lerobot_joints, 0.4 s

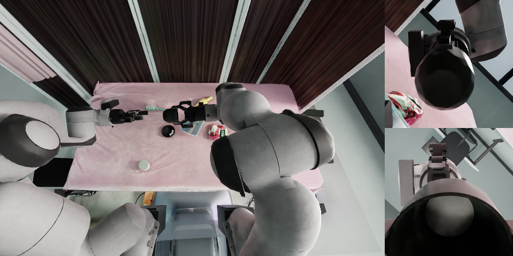R joints 36 30 -27 -124 103 85 -59, 499 88 206, -5 100 -5, -71 -7 -70, 68. L joints 40 30 -13 -120 -65 82 60, 493 234 222, 6 -100 1, -71 -4 70, 85. Camera 119 -5 877, 42 0 -91, 0 -100 0
{"right_j1.pos": 36.0, "right_j2.pos": 30.4, "right_j3.pos": -27.5, "right_j4.pos": -124.0, "right_j5.pos": 103.2, "right_j6.pos": 85.0, "right_j7.pos": -59.2, "right_grip.pos": 81, "left_j1.pos": 39.9, "left_j2.pos": 29.6, "left_j3.pos": -12.7, "left_j4.pos": -120.2, "left_j5.pos": -65.0, "left_j6.pos": 81.9, "left_j7.pos": 60.0, "left_grip.pos": 100}

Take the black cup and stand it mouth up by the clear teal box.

{"right_j1.pos": 41.8, "right_j2.pos": 22.0, "right_j3.pos": -30.2, "right_j4.pos": -129.2, "right_j5.pos": 95.7, "right_j6.pos": 100.8, "right_j7.pos": -56.3, "right_grip.pos": 34, "left_j1.pos": 43.7, "left_j2.pos": 32.3, "left_j3.pos": -9.6, "left_j4.pos": -112.0, "left_j5.pos": -59.9, "left_j6.pos": 74.6, "left_j7.pos": 56.6, "left_grip.pos": 99}
